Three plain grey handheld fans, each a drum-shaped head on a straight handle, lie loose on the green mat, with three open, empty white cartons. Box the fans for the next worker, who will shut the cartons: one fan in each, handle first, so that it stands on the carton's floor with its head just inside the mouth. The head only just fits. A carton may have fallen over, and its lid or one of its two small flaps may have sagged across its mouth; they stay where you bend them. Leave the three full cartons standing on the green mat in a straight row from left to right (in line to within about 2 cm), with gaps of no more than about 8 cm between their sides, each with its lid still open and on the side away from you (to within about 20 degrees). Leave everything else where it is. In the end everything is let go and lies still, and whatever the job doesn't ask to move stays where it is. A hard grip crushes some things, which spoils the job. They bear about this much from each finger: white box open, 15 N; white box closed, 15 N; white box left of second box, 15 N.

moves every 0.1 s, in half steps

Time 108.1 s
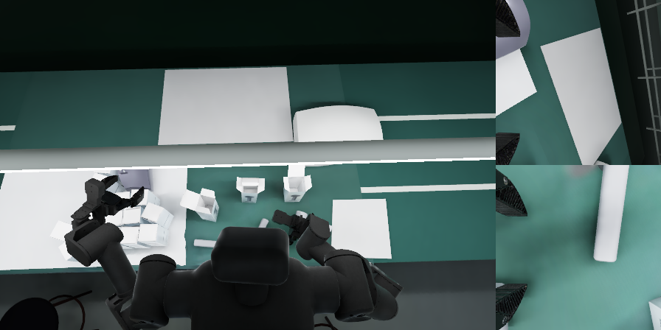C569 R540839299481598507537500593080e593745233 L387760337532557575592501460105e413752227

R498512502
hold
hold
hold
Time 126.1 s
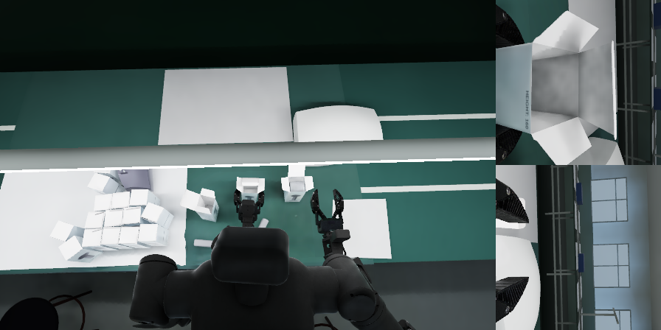C569 R570768328499500600600503501065e596725199 L498816345507542590600499492077e439757229

L502498502502500502490
L502500500500500500490
L500502498498498500493
hold
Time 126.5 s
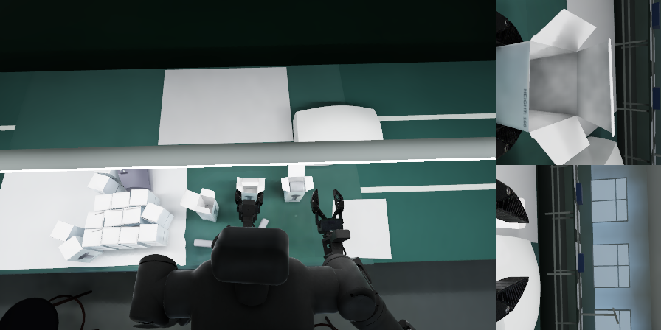C569 R570768328499500600600503501065e596725199 L498816345507542591600500492069e439757230

hold
hold
hold
hold
L495482495500512500500
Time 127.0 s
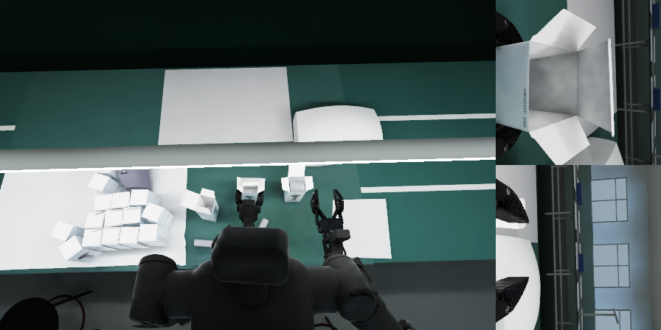C569 R570768328499500600600503501065e596725199 L498815345509542590600500491069e436757230

L491462489500524500500
L493462475502546500500
L505474464502568498500e360472521
L499496462502566500500e376468533
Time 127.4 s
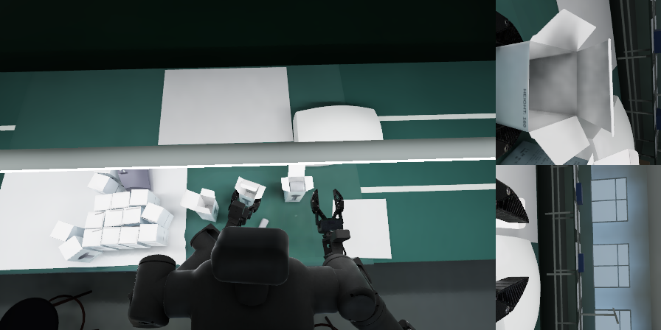C569 R570767328499500600600503501065e596725199 L498811338542543580589499454069e417753231

L500502468502558502500
L501518478502536500500
L497530494502518500500
L501524494500508500500
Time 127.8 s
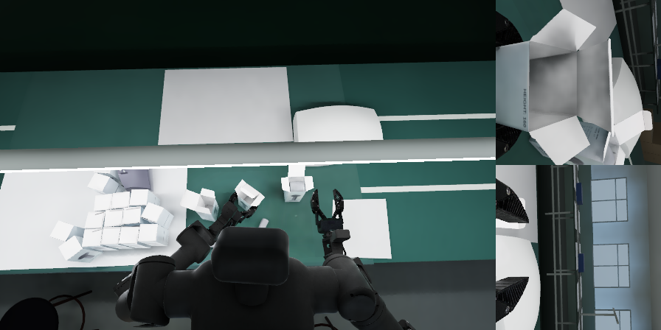C569 R570767328499500600600503501065e596725199 L498815334560543568576499434069e407750235

hold
hold
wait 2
R485512494497486494507
R469526488492474487507
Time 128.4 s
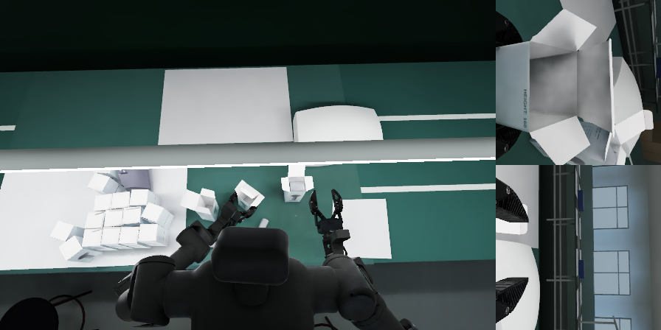C569 R567769327493501600600500507068e599724200 L498816334560542568575500434069e407750236

R453544477487460478505
R437552471484446471500
R432556464485438466500
R429556460487434462500e555462552
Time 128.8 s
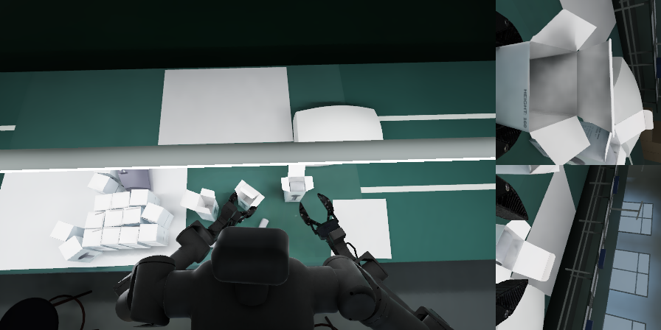C569 R553779321455517588586482547071e611716209 L498816334560542568575500434069e407750236

R431556458491434460500e545470555
R433552458493434461500
R431548456496434459500
R428544454498434459500
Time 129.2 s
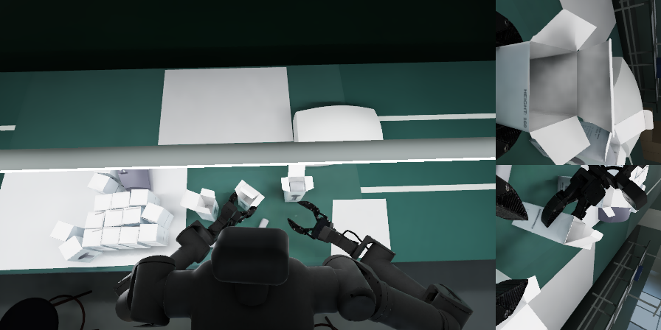C569 R538790311427539556545465582071e619711222 L498816334560542568575500434069e407750236

R428542452500434460500
R428540454502434458500
R428536454504436456500
R426532453506438456500
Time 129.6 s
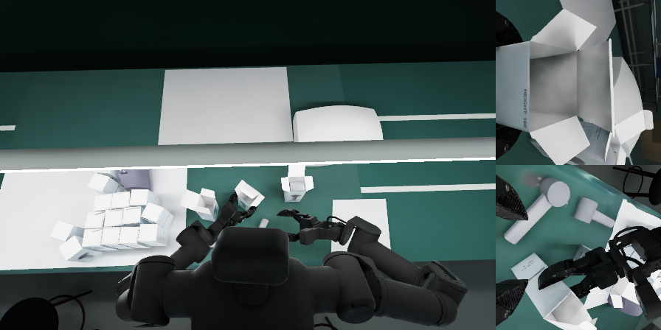C569 R525800299426565519487459590071e620714233 L498816334560542568575500434069e407750236

R426530451506442456500
R424526451506444456500
R422524451506446456500
R422524451506448456500
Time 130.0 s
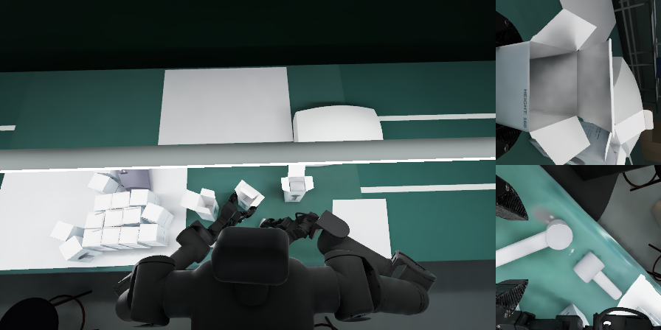C569 R513808288452588496439471573071e609731240 L498816334560542568575500434069e407750236

R426526449506452456500
R429528448504458458500
R440532449501466462500
R450532455500470468500
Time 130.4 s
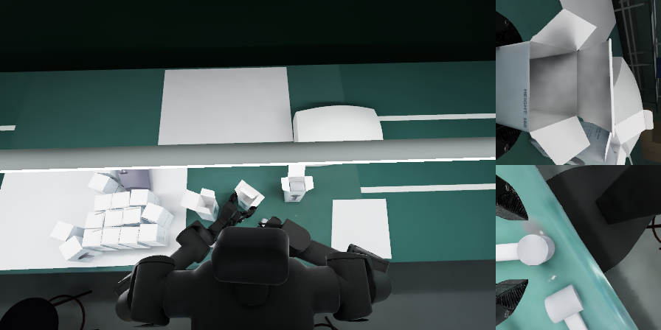C569 R501815279485598489415492552071e590747248 L498816334560542568575500434069e407750236

R466534467501480478500
R477534477500488486500
R492522487499494492500
R495506493
